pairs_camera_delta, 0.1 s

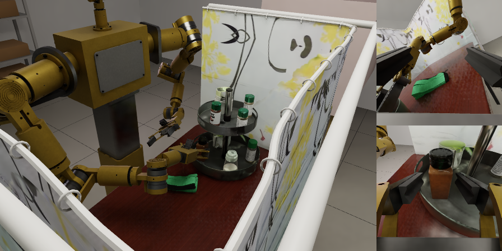R 51 99 1252, 41 -5 91, 89 24 -38, 61. L -130 63 1237, -24 35 -91, -82 42 38, 90. Camera 803, 0 -86 -52

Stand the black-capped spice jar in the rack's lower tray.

R: position x=-23 y=-10 z=-65 rotation rx=+0.2 ry=-4.0 rz=-2.3 grip=+2 | L: position x=+0 y=+0 z=+0 grip=+1
